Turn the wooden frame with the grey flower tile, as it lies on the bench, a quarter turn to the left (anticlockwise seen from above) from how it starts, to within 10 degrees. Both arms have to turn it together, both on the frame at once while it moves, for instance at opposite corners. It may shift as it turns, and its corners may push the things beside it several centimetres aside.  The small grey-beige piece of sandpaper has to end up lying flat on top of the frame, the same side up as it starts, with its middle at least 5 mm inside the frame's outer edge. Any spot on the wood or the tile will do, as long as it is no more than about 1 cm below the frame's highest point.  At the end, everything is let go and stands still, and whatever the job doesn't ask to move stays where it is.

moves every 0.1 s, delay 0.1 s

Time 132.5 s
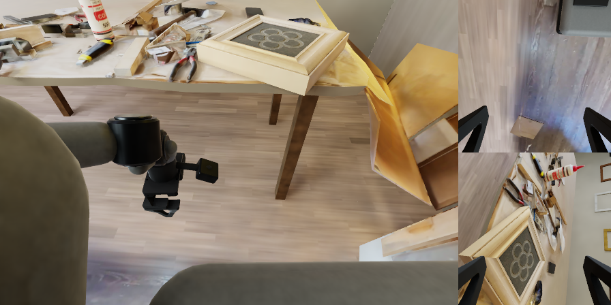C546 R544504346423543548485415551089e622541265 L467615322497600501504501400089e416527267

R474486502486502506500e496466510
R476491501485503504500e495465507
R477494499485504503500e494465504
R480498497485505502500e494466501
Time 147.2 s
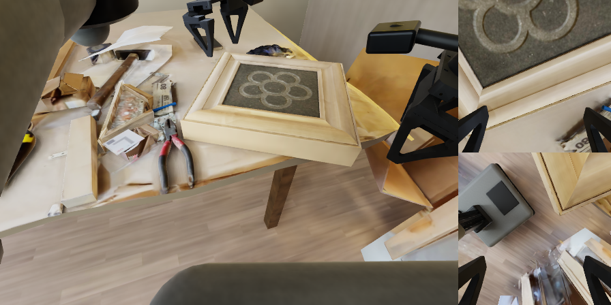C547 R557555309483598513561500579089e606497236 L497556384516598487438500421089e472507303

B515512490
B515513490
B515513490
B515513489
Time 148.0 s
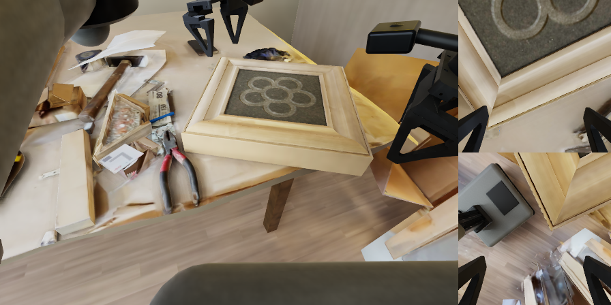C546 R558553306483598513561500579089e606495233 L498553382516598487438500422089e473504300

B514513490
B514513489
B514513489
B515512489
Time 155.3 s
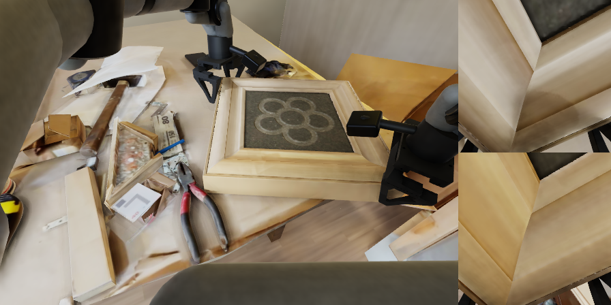C546 R571582309499599511552491585090e604495239 L495582378502599488447491415091e468509300

R507495510503496499500 L493500488498497502500
R508494511503496499500 L493500488498497501500
R509494511502496499500 L493500487498497501500
R510494512503496499500 L493500486498496501500
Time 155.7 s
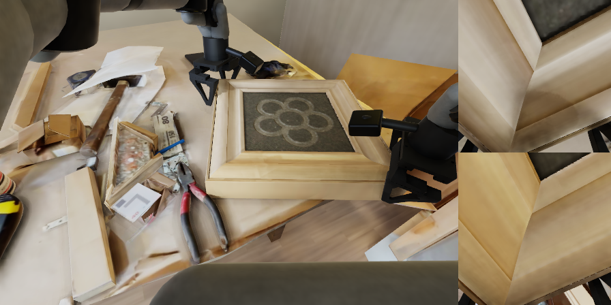C546 R572582311498599510547492588090e604495238 L492581375502599488453490413091e464507297

R511493513503496499500 L493500485498496501500
R511493514503495499500 L494500485498495500500
R511493514503495498500 L494500484498495500500
R511492514503495498500 L495500484498495500500
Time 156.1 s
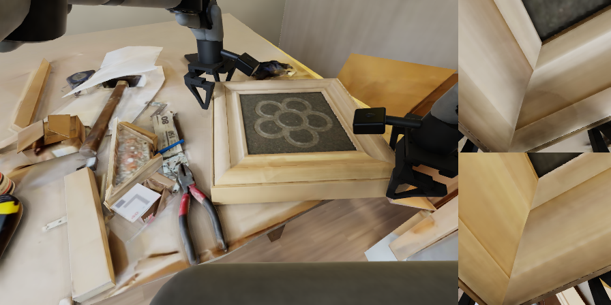C546 R574582313496599510540492591091e604495237 L490581371503599489460491409091e461503294

R511492515503495498500 L495500483498495501500
R510493515503494499500 L496500483498495501500
R500500500500500500500 L500500500500500500500 B500500500
R500500500500500500500 L500500500500500500500 B500500500
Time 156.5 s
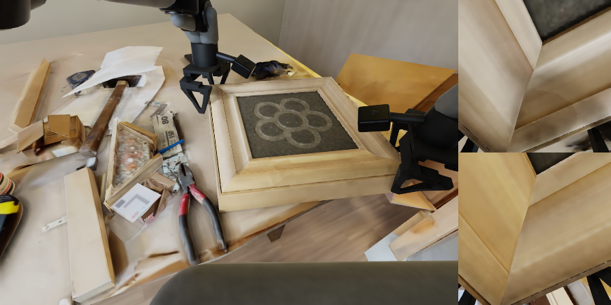C546 R576582315495599511535492593091e604495236 L487581369502599489467491406090e459501292

R498500494 L505500502
R497500494 L505500502
R498501495 L503500502
R498502495 L502500500
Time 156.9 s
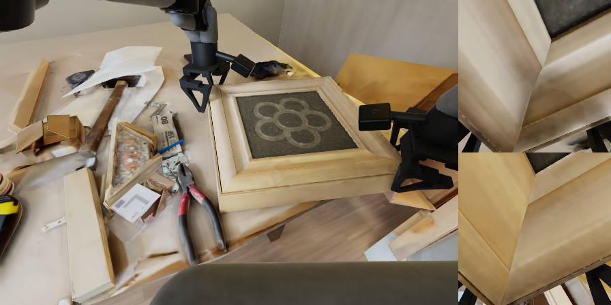C546 R576581315495599512535490593090e604496236 L487581369502599489466490406089e459501292

R498502495 L502500500
R498502495e500502499 L502499500e501502500
R498502495e500505497 L502500500e501504499
R499501496e499507496 Le501505498
R500502497e498509495 Le501507497
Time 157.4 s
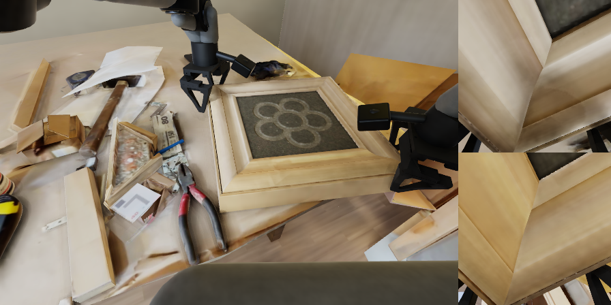C546 R575581315496599513535490593090e604496236 L488581369502599489466490407089e459502292

R500502499e498511494 Le501508497
R501503498e498511495 Le501507497
Re497511493 Le501508496
Re497512493 Le501509497
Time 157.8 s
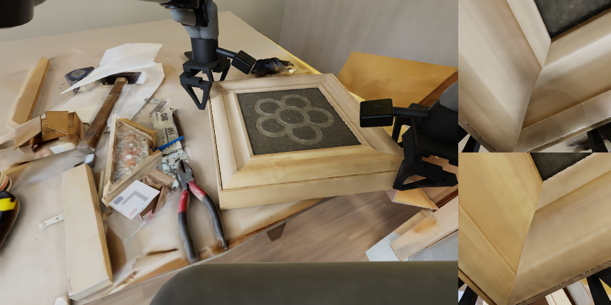C547 R577577310496599512535490593090e606495229 L489578364502599489466490407089e461500287

Re499509496 Le501506498
Re498507495 Le501505497
Re497507495 L500498500e501505497
Re498507496 Le501506498
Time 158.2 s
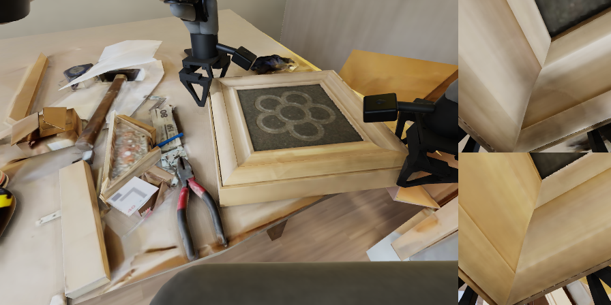C546 R577573314496599512537490592090e604493232 L490574369502599489464490407089e461497292

R499502499e499505498 Le501504499
Re498504498 Le501503499
Re498505497 Le501504498
Re498505497 Le501504498
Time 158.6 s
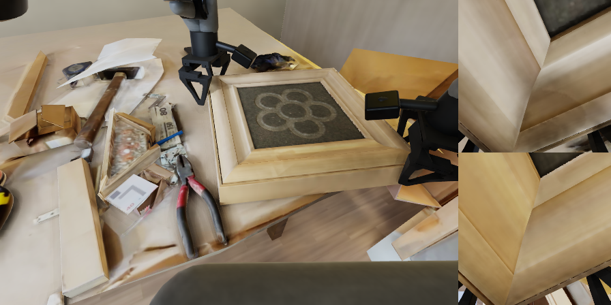C546 R577572314496599512536490593090e604493231 L490573369502599489464490407089e461497292

Re498506496 Le501505498
Re497507496 Le501506498
Re498507497 Le501506498
R500502499e499505499 Le501504499
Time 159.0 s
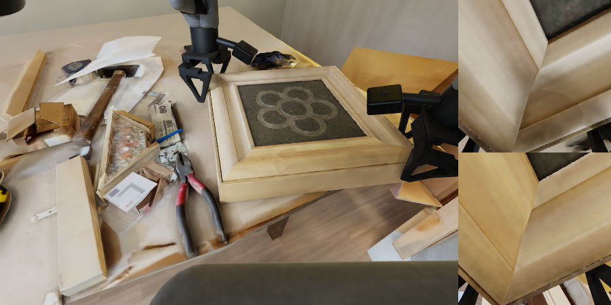C546 R576574313496599512535490593090e604496230 L489575367502599488465490407089e460500289

Re499504498 Le501504499
Re498505498 Le501504499
Re498505498 Le501505499
Re498506497 Le501506498
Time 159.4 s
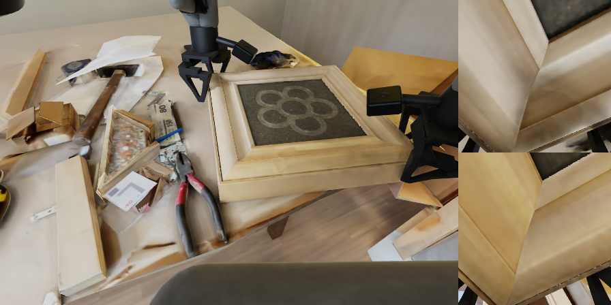C546 R576574313496599512536491593090e604496230 L489574367502599488465490407089e460500289

Re498507497 Le501506498
R501500502e498507497 Le501506499
Re499504499 Le501503499
Re499502499 Le501502499
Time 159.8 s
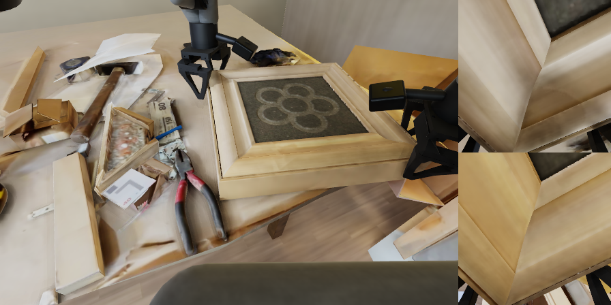C546 R572570314496599512535490593090e600493230 L485571368502599489466490406089e457497289

Re499502499 Le501502499
Re499502499 Le501502500
Re499502499 Le500502499
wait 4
R500500496 L499500505
R501500491 L499499510
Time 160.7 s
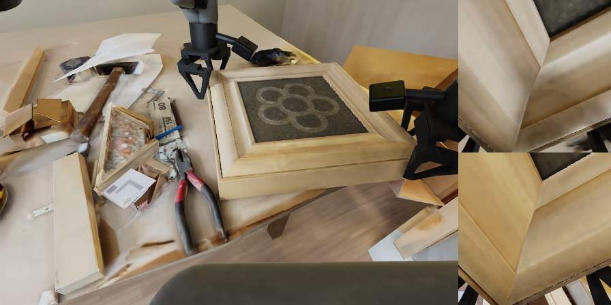C546 R572570314495599511535491593090e600493230 L484570368502599489466490406089e457497289

R500500492501501499500 L499501507500502500500
R499502495501503499500 L499507500498504500500
R498503498502504499500 L499507498497504500500
R497503499502504499500 L499506500498504500500
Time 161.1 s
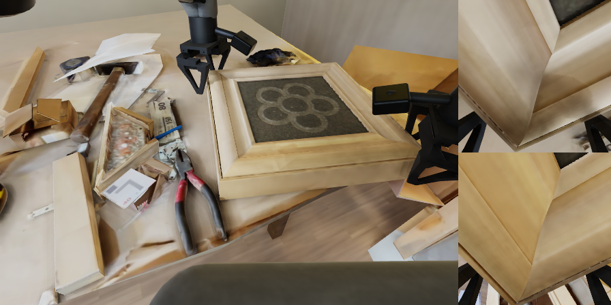C546 R572570311497599513539490591090e601494228 L484569370502599488462489408089e458498290

R497506499 L500507499499503501500
R497508500 L501509498
R497506503 L501508496
R497504505 L502507494
